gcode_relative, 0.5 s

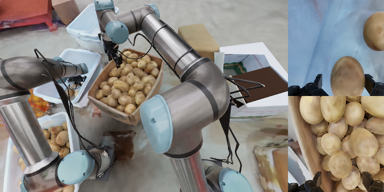R 551 272 392, -10 12 -99, -67 -75 -2, 78. L 583 649 43, -1 -20 -98, -18 96 -20, 79. Camera 82 17 933, 44 8 -90, 11 -99 -4

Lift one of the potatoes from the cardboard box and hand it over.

T1 G91 G1 X-7.4 Y7.4 Z-51.9 A1.1 B1.9 C2.0 S77.2
T2 G91 G1 X0.2 Y13.8 Z134.5 A0.0 B0.0 C0.0 S78.6
